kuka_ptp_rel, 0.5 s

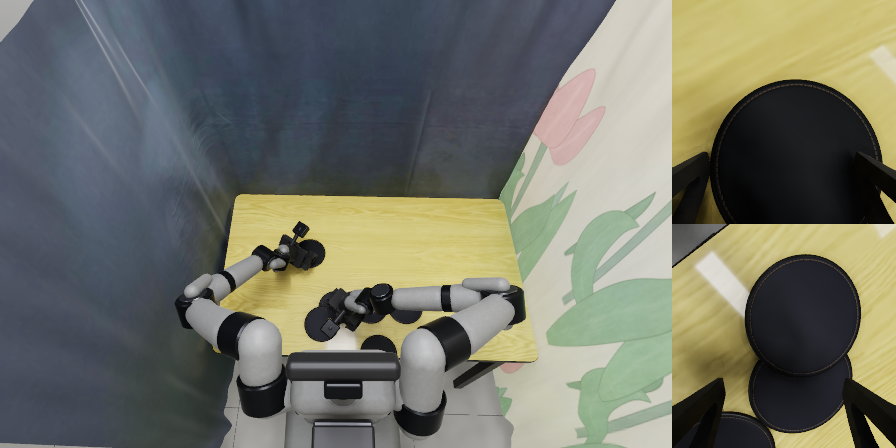R joints -58 48 -94 -127 -24 19 -47, 249 14 75, -3 32 -95, 60 76 24, 74. L joints -44 43 -68 -83 61 19 -5, 503 131 17, 47 -44 -77, -60 -79 9, 90. Camera -124 1 1249, 51 1 -86, 0 -100 -1

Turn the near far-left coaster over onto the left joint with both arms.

R: PTP_REL {A1 -1.74, A2 -15.71, A3 -7.25, A4 8.58, A5 -9.35, A6 4.42, A7 -7.99}
R: GRIP(89.9)
L: PTP_REL {A1 -0.09, A2 -0.02, A3 -0.12, A4 -0.04, A5 -0.17, A6 0.08, A7 0.31}
L: GRIP(89.2)
